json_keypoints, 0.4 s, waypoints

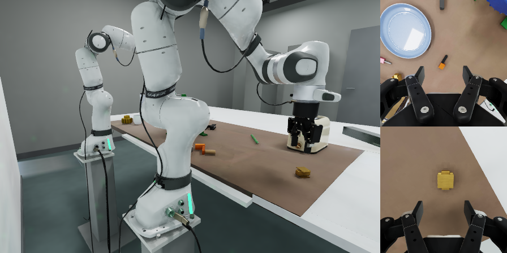R 371 -656 106, 2 1 -100, -56 -83 -2, 68. L 486 336 261, 0 0 -100, -83 -56 0, 67. Camera -346 -914 327, 62 75 -22, 77 -64 0
{"right": {"points": [368.8, -656.8, 226.4, 395.3, -619.3, 107.2, 346.4, -692.3, 105.7]}, "left": {"points": [485.6, 336.1, 380.9, 450.0, 311.2, 260.9, 522.2, 360.2, 261.0]}}

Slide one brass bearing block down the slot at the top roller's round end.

{"right": {"points": [379.0, -667.0, 203.9, 404.7, -629.6, 84.3, 355.8, -703.1, 83.4]}, "left": {"points": [472.7, 340.4, 384.7, 438.1, 315.5, 264.3, 510.0, 365.4, 265.2]}}
